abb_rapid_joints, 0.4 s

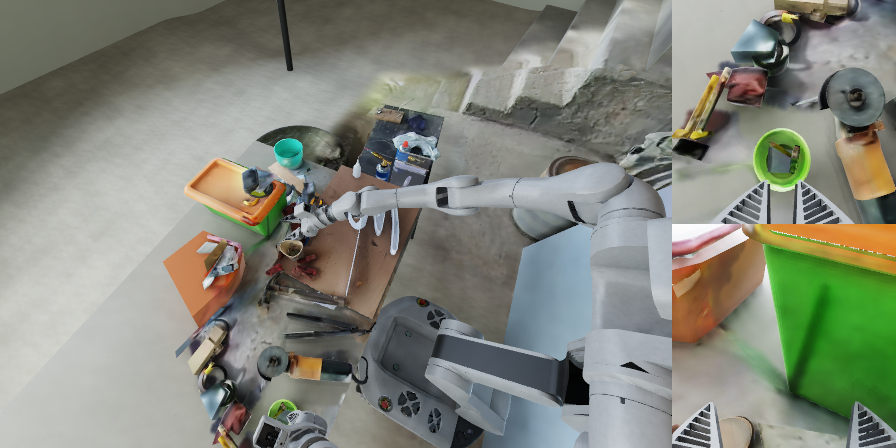R joints -5 -18 -56 -43 42 -14 8, 787 -72 40, 73 38 -57, 48 -88 3, 95. L joints 103 84 -56 -114 -143 61 60, 405 419 220, 34 4 -94, 11 -99 0, 18. Camera 338 315 1007, 25 -46 -85, -88 -47 0
T_ROB_R: MoveAbsJ [-5.1,-18.1,-55.6,-43.1,41.6,-14.5,8.4], vmax, fine, tool0;
T_ROB_R: g_MoveTo 95.3;
T_ROB_L: MoveAbsJ [103.0,84.0,-56.0,-114.1,-143.1,60.6,60.4], vmax, fine, tool0;
T_ROB_L: g_MoveTo 17.6;

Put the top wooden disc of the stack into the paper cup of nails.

T_ROB_R: MoveAbsJ [-3.5,-14.8,-56.5,-37.3,40.6,-12.2,9.8], vmax, fine, tool0;
T_ROB_R: g_MoveTo 97.1;
T_ROB_L: g_MoveTo 18.5;
